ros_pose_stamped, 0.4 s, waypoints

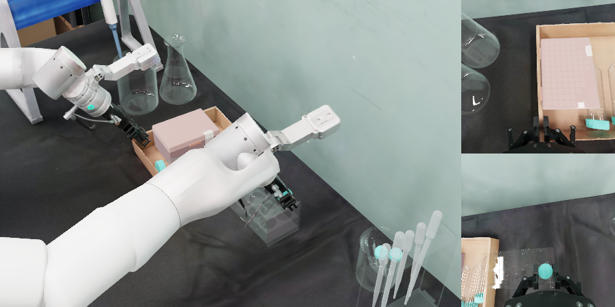R 695 -233 119, 53 15 -83, -8 -97 -23, 21. L 622 134 43, 57 -5 -82, -10 -99 -1, 7. Camera 80 -895 1035, 44 59 -67, 80 -60 0
right_pose: {position: {x: 0.6949, y: -0.2330, z: 0.1194}, orientation: {x: -0.955, y: 0.070, z: -0.272, w: 0.099}}
right_gripper: {position: 0.0213}
left_pose: {position: {x: 0.6217, y: 0.1341, z: 0.0432}, orientation: {x: 0.952, y: -0.051, z: 0.300, w: 0.012}}
left_gripper: {position: 0.0067}

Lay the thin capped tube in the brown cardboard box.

right_pose: {position: {x: 0.7047, y: -0.2409, z: 0.1538}, orientation: {x: -0.955, y: 0.065, z: -0.272, w: 0.102}}
right_gripper: {position: 0.0151}
left_pose: {position: {x: 0.6216, y: 0.1343, z: 0.0433}, orientation: {x: 0.952, y: -0.051, z: 0.300, w: 0.012}}
left_gripper: {position: 0.0000}
